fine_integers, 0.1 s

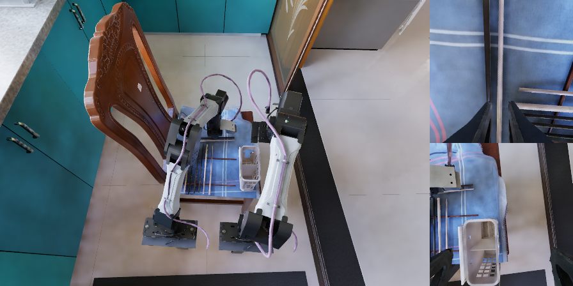R 282 -201 311, 46 -1 -89, -3 -100 0, 90. L 424 -3 68, 3 -4 -100, -100 -9 -3, 15. Camera -140 -36 970, 50 3 -87, 6 -100 0
28162,-20105,31131,30468,-398,7510,8960,42369,-333,6836,23091,-21191,704,1479

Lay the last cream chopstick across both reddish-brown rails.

28153,-20090,31144,30470,-389,7515,8960,42322,-297,4533,22518,-21389,414,1441
